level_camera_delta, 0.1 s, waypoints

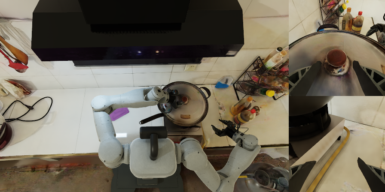R 543 1124 396, -42 55 72, 86 1 50, 82. L 267 972 516, 79 57 22, 27 0 -96, 64. Camera 1276, 1 87 48, 100 -1 0

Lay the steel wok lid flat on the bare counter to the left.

L521516505499500500496
